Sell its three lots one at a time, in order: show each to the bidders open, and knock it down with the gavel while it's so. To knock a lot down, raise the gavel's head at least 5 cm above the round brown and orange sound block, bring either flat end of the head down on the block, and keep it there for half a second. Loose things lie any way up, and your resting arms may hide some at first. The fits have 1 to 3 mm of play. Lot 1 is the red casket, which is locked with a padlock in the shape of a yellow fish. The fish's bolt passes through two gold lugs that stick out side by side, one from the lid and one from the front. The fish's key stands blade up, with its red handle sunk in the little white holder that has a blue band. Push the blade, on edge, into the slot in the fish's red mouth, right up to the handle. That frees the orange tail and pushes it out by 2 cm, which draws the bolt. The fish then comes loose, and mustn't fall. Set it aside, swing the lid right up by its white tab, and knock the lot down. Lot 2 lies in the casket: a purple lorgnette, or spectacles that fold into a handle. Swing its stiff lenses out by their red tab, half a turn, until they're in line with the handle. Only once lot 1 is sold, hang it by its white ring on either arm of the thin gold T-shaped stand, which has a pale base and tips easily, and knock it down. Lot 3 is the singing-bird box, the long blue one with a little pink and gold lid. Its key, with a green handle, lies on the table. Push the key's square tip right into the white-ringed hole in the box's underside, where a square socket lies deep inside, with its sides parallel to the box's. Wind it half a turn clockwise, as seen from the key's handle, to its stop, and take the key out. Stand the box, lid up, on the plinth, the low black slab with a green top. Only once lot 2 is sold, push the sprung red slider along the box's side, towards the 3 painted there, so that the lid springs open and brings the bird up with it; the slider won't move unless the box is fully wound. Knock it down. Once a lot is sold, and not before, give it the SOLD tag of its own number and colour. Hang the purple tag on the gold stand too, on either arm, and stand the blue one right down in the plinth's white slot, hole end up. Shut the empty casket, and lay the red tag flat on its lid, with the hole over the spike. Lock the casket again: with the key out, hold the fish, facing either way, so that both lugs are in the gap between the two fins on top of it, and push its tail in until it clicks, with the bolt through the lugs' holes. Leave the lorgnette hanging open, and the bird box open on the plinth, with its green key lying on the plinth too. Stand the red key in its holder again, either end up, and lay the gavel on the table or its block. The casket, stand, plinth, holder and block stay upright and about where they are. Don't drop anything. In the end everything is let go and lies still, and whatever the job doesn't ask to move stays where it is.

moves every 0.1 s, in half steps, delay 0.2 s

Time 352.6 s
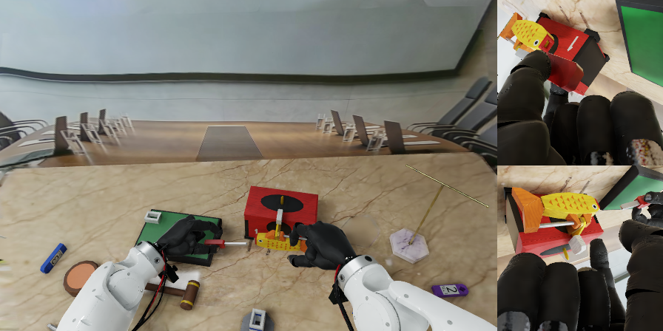C545 R522664344413546516483501402025e614625250 L481685363591538486516499599009e430640258

R501506498 L527510510
R501504498 L511504504
hold
hold
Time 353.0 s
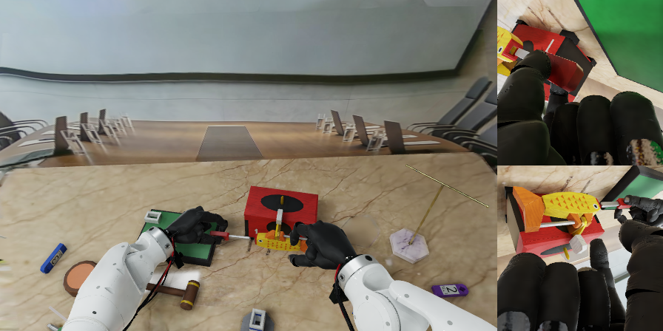C545 R522665343413546516482501402025e614625250 L484687369590542485517499599009e434636270

hold
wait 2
R511516522500508473500 L504498499499502502495
R525532545497514445500 L506496501
R522526560500514438500 L509494502501504504495
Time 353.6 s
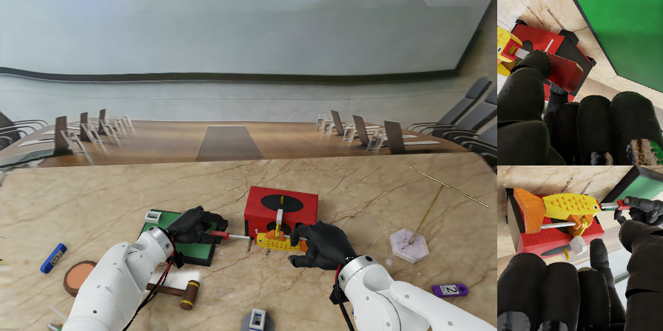C545 R524668344418554518480501402025e613626253 L485688368589542484518499598009e434636270

R523524562500514438500 L509496502499504504495
R513536556499512445500 L511494502499504504495
R503542555500508455500 L511494502
R490546537498504476500e445528527 L513496501
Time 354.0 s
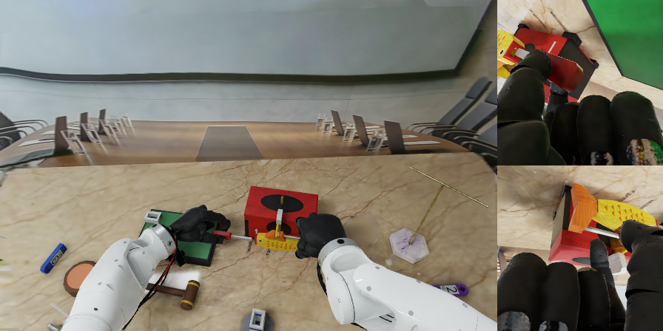C545 R530675356451584524472511405025e606627266 L486687369588545482520500598009e434636271

R483540524500502492500e451540493 L512498499e495496503
R485544508 L514500497e495496503
R487540507 L512502497
R493522506 L510498500
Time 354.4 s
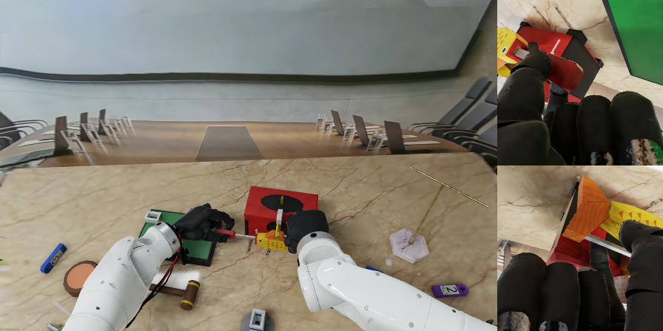C545 R527684361461589524472513405025e597631271 L489687368587545481521500598009e434636271

R499508502e488516482 L512498497
Re492512483 L509500496
L505502497
hold
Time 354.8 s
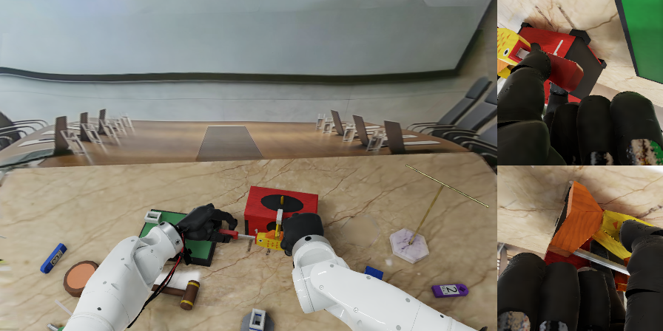C545 R526686362461589524472513405025e594634270 L491686368587545481521500598009e434636270

hold
hold
hold
R502498501502500501473
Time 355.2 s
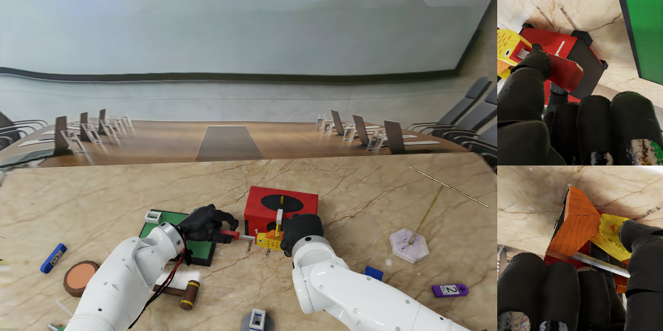C545 R526687362461589524472513405025e594635269 L491686368587545481521500598009e434636270

R502498501502500501473
R501502498500500500488
R501502498500500500488
R501502498500500500488
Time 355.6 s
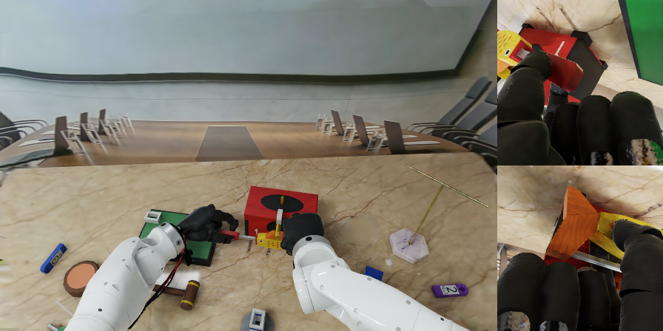C545 R526686362460588525472514405016e594635269 L491686368587545481521500598009e434636270

hold
L508500498
L514500497
Re492512483 L519500495
Re489514480 L519500495
R500504498 L520500497
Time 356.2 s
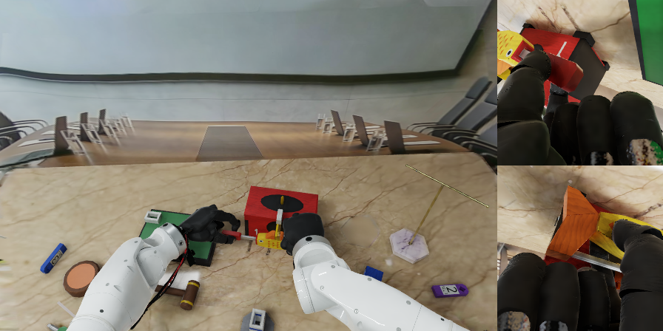C545 R526686362461588525472515405016e594635268 L493687368587545482520500598009e434637270

L521500495
L523500495
L521500495
Re491510486 L519498495
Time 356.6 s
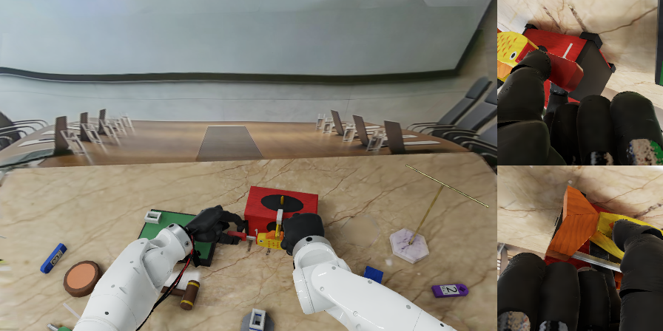C545 R526686362460588525472514405016e592637266 L497687367587545482520501598009e436637269

Re490512484 L521498495
L519498495
L519498495
L519498495
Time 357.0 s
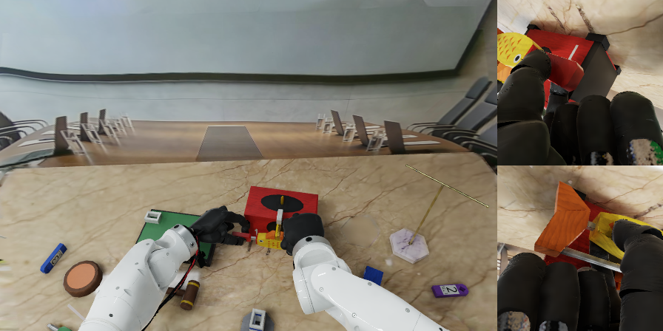C545 R526686362460588525471514405016e591638265 L499687367587545482520501598009e436638268

L518498496
L512496497
Re494506491 L506496499
Re494506491 L506496499
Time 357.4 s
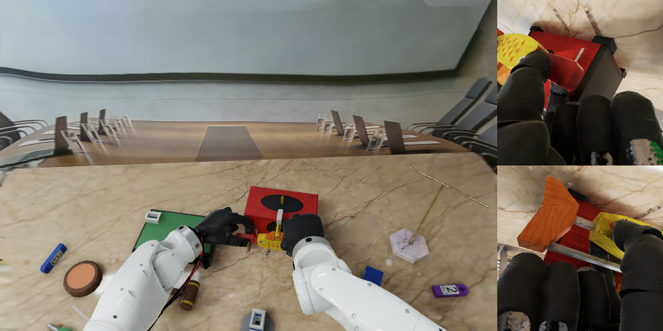C545 R526687362460588525472514405016e591638265 L501687366587545482520501598009e437638268

L506496499
L506496499
L506496499
L504496499
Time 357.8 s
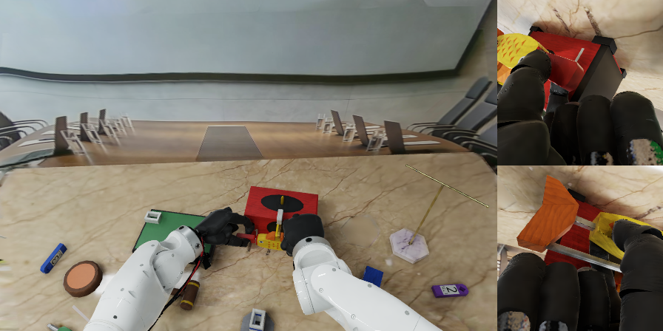C545 R526687362460588525472514405016e591638264 L501687366587545482520501598009e437638268

L504496499
L484496504
L464496506
L447500512
L436504517
L436504517
L438504515
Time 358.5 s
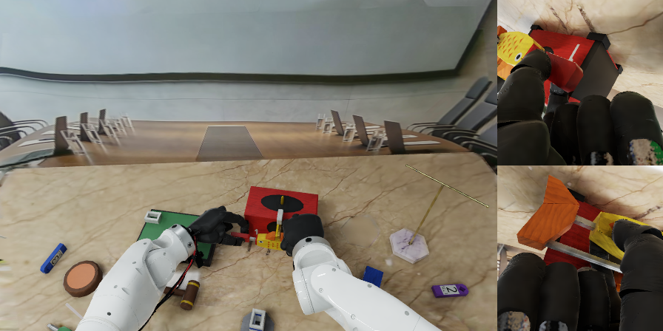C545 R526687362460588525472514405016e590639264 L494686367587544480522500598009e435637270

L438504515
Re493506489 L438504515
R500498490498500500490e494508485 L458504512
R497498478495502503490 L478502509
